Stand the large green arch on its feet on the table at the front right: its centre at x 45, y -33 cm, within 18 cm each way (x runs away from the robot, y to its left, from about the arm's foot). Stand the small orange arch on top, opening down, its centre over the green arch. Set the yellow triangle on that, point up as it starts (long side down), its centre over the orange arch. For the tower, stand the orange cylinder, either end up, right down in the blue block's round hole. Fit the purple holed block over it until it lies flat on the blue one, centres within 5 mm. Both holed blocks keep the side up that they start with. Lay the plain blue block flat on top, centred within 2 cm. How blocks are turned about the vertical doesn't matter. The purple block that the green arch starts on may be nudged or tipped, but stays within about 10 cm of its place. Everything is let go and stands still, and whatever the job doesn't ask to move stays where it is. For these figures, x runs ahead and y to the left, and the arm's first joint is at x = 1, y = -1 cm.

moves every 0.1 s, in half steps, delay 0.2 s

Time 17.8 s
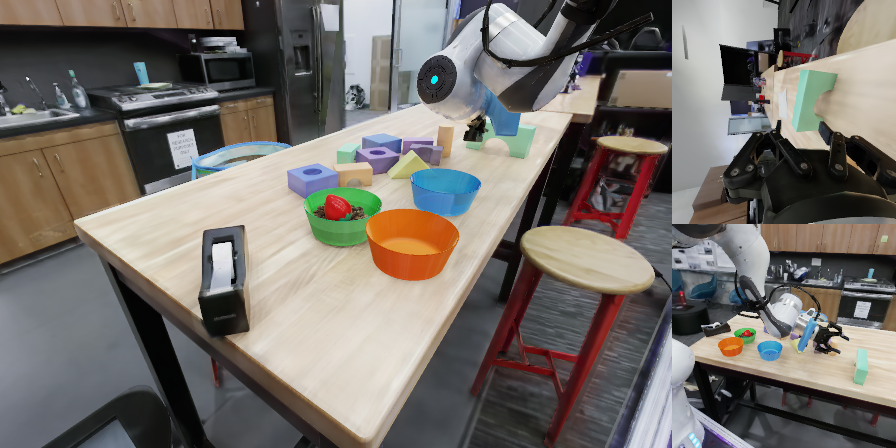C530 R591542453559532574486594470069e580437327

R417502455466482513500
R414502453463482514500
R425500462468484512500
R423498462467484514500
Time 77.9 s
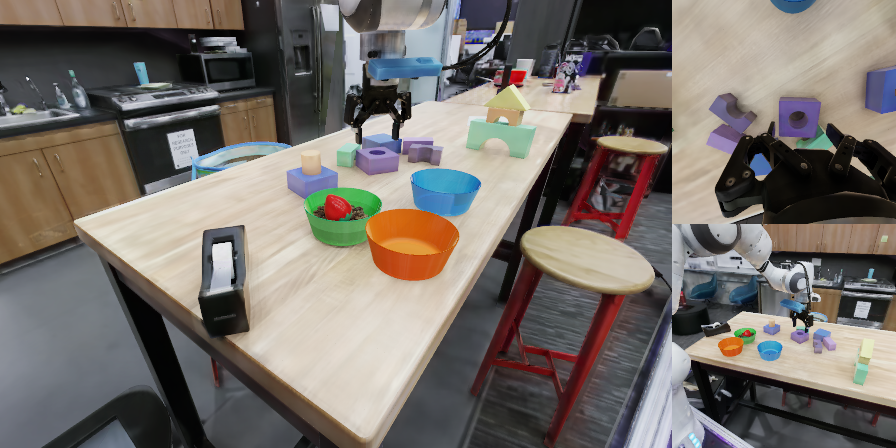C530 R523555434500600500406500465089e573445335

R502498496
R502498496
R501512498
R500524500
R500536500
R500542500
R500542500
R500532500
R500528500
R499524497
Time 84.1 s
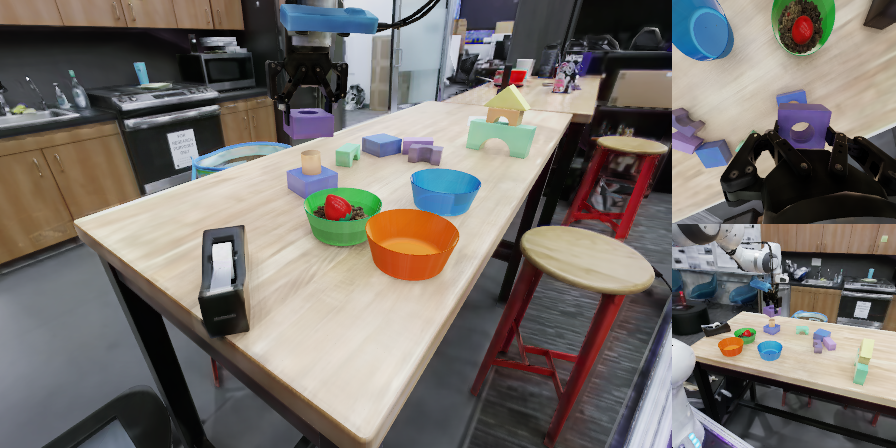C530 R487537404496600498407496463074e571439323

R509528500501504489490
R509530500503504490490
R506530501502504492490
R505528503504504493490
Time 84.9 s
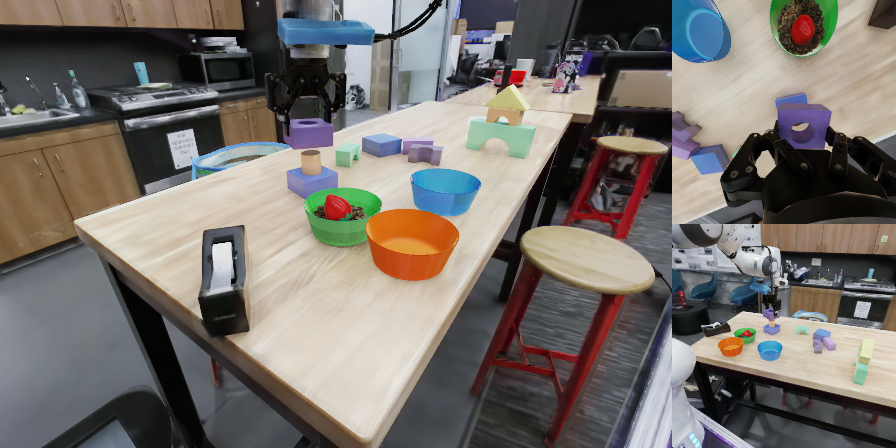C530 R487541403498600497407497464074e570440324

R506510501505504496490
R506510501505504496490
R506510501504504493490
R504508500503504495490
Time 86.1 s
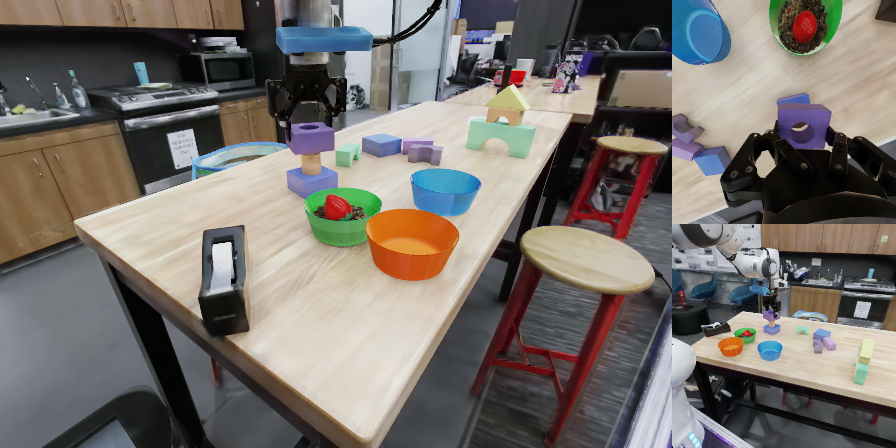C530 R488543403500600499406500466074e569440324

hold
R500502500
R502506501
R502508501
R503510499
R501510498
R501508498
R501506498
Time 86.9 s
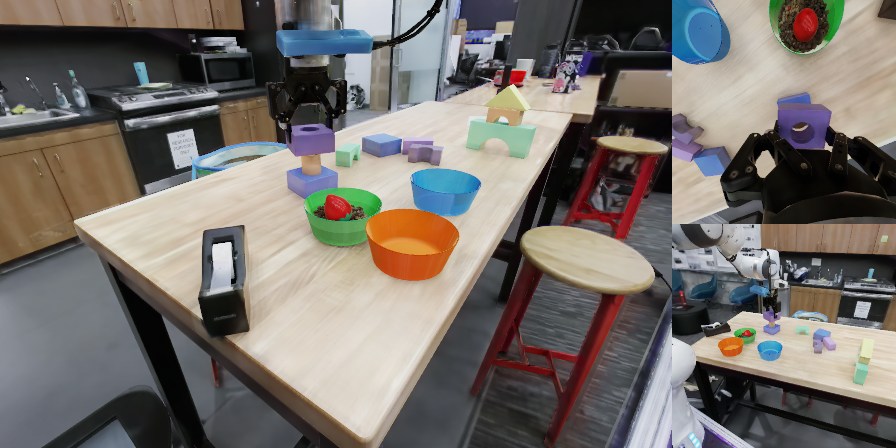C530 R488544404500600499406500466074e569440324

R501504498
hold
hold
hold
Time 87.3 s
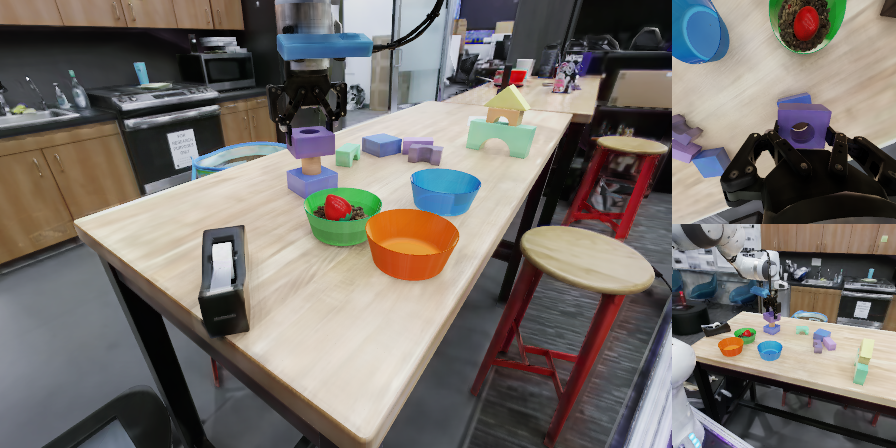C530 R488545404501600499406500466074e568441324

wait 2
R501502498
hold
R501502498
R501502498
R500502500
R498502499
R498502499
R498504499
R498506499
R498508499
R498510499
R498508499
R497506501
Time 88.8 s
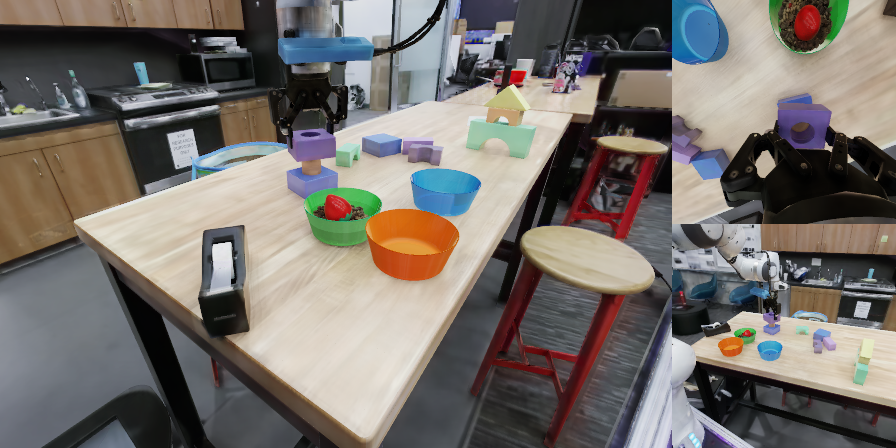C530 R488547404500600499406500466074e568441324

R497504501
R497502501
R497502501
hold
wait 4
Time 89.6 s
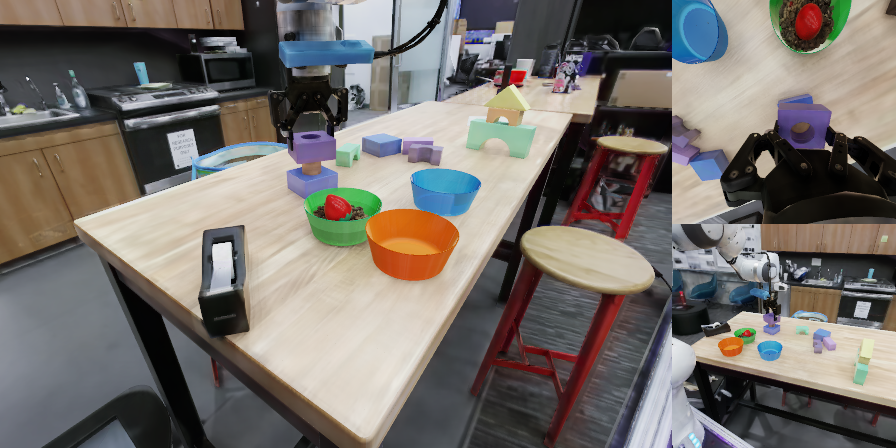C530 R489548403501600499406500465074e568441324

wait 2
R497510501
R496520503
R497520501
R499524502
R500522500
R501520498
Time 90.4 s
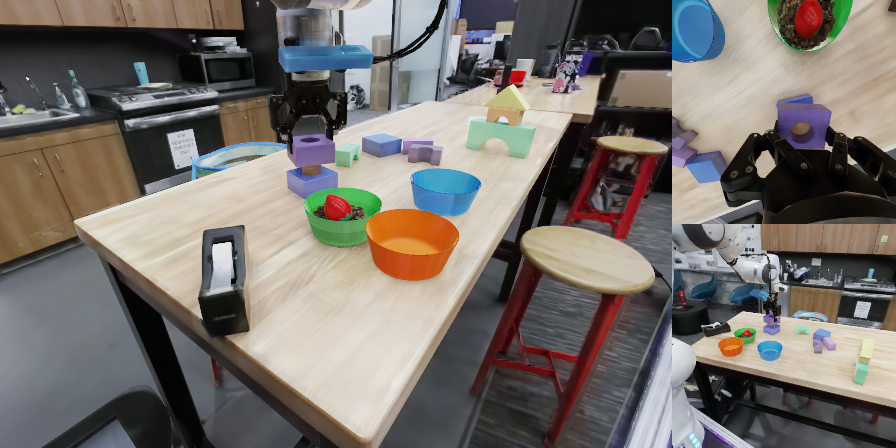C530 R488550404500600499406500465074e567442325

R501520498
R502520496
R503520495
R506518494
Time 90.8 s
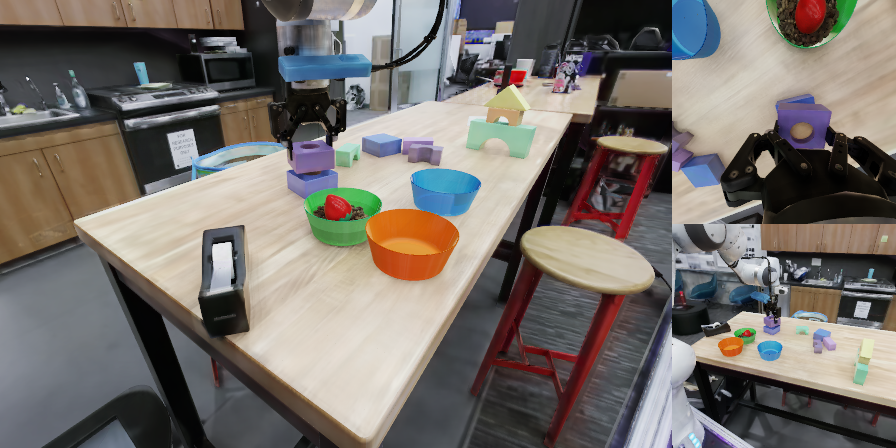C530 R488553404500600499406500465074e566443325

R506512494
R504506493
R504502493
R504502493
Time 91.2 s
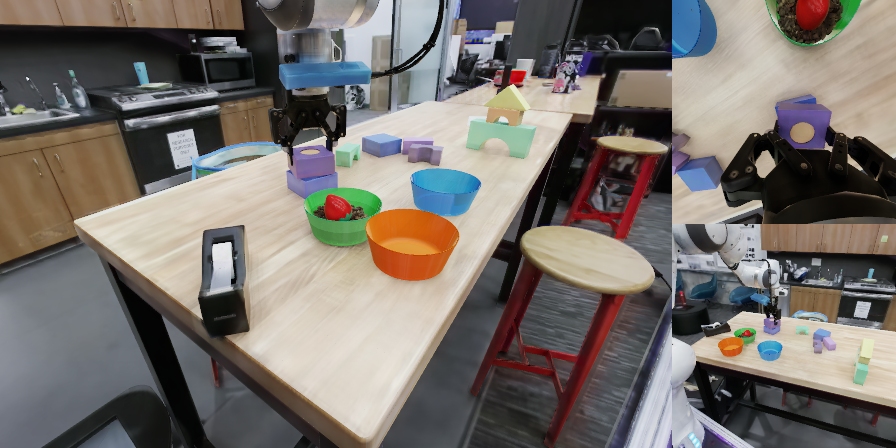C530 R488555404501600499406500465074e566443326

R504502493
R504500493
R503498495
R505498496
R505496496
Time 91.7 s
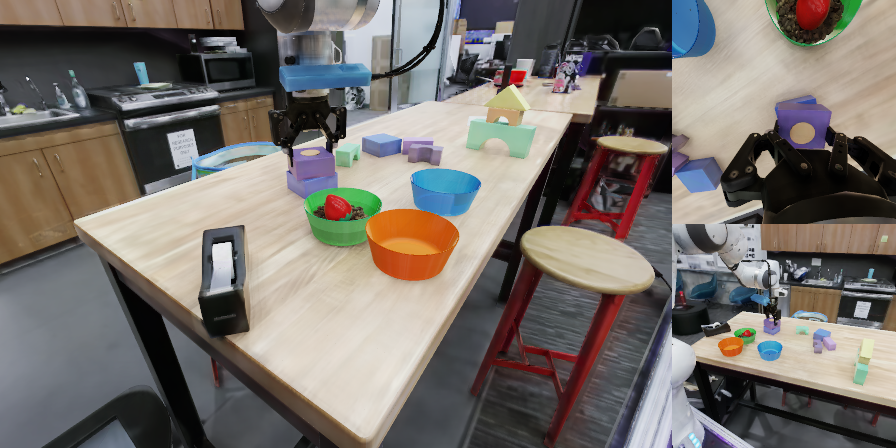C530 R488556404500600499406500465074e566443326

R504496497
R504496497
R504496497
R503496499
hold
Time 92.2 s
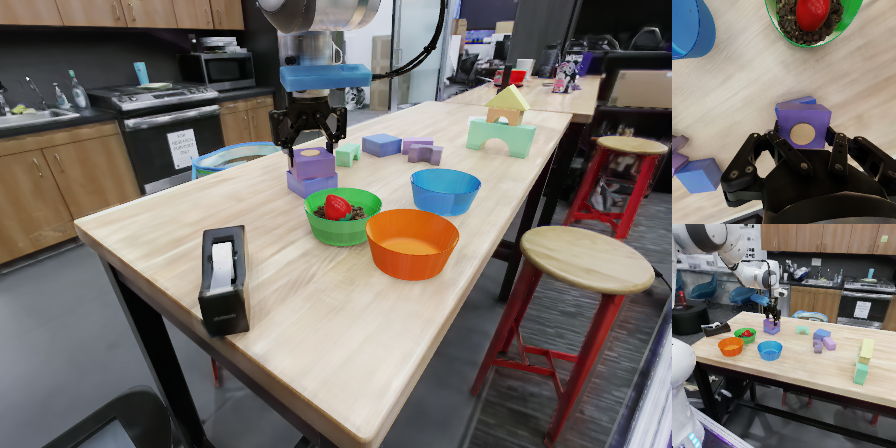C530 R488556403500600499406500465074e566443326

hold
hold
hold
hold
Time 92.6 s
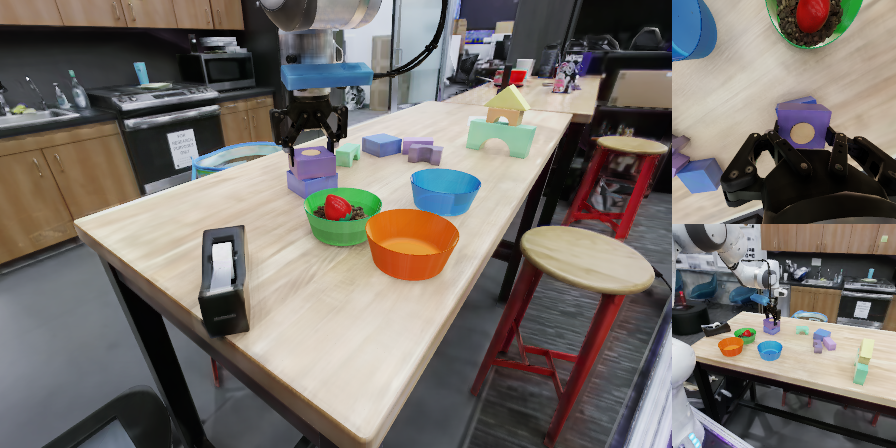C530 R488555403500600499406500465074e566443326

R500500500500500500515
R500500500501500498516
R500500500501500498515
R500500500501500498510
hold
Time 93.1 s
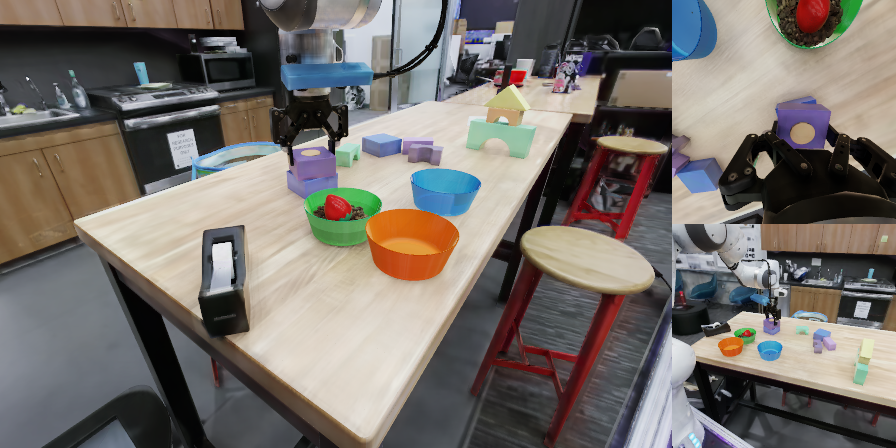C530 R488555403500600499406500465084e566443326

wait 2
R501476503
R501450503
R514416521
R526390537501498498500
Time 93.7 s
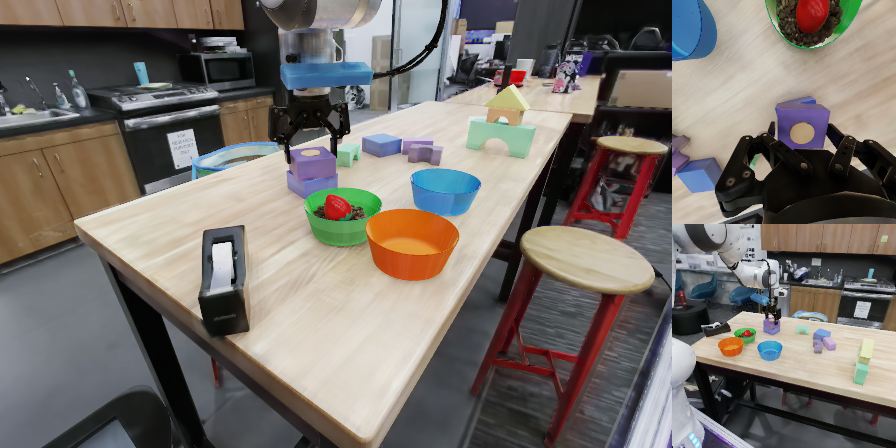C530 R488554403500600499406499465089e567442325

R543412562501494498500
R556448581499492497500
R561484588500490496500
R559512589498490495500
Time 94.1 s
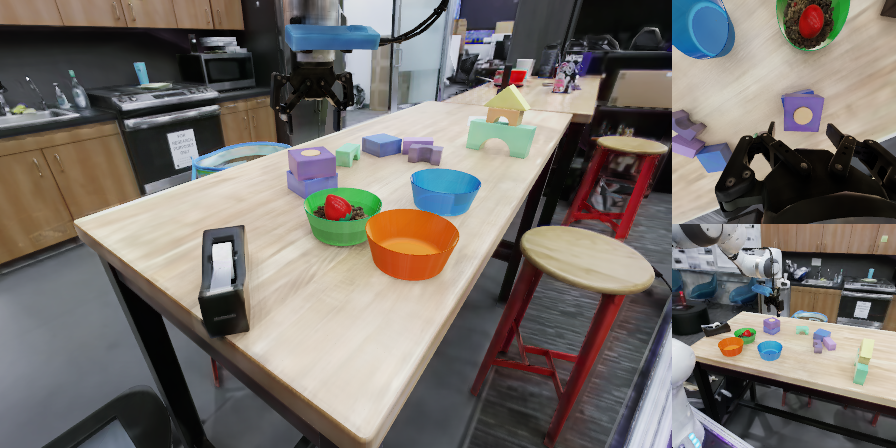C530 R491541408498600500407498464089e570440324

R550526589498490495500
R544532590498490495500
R541534593497490496500
R541532595499490497500
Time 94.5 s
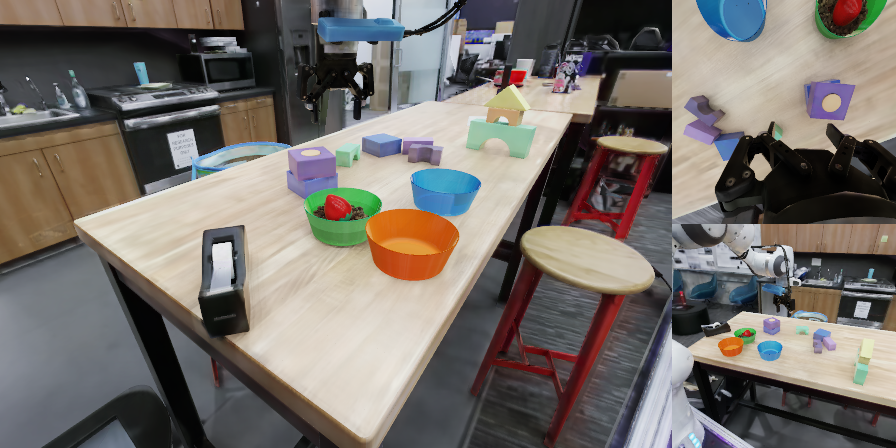C530 R501540419499600500408499460089e573440328

R541530595498490499500
R540530594498490499500
R537530595497490501500
R537530595497490501500
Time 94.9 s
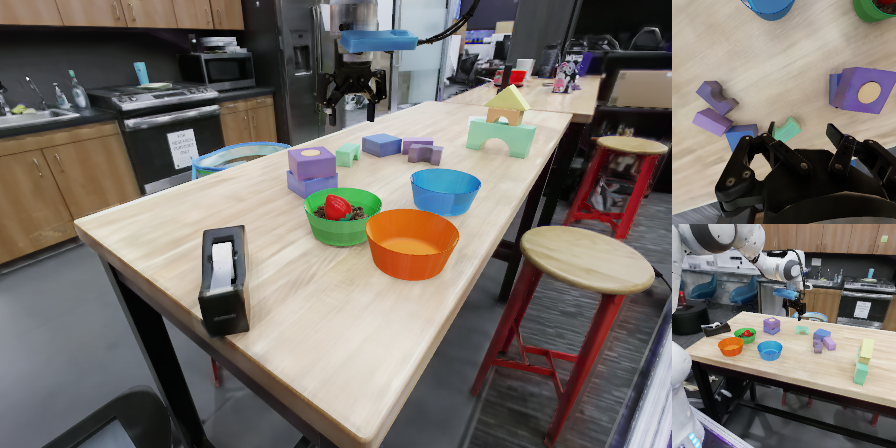C530 R510544431500600501410501456089e572444334

R538532594496490500500
R540532594496490498500
R539532596496490498500
R536532593497490501500
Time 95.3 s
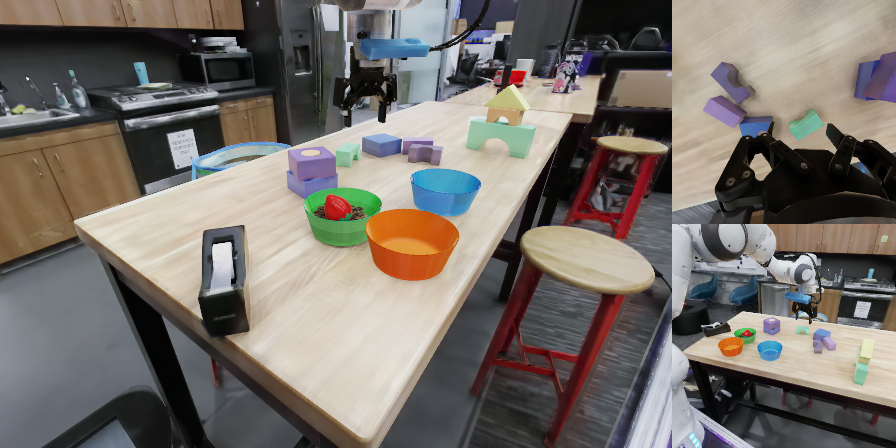C530 R518547443500600501412500452089e573449340

R529530584497492501500
R523528574497492501500
R516524563497494501500
R508520552497494501500
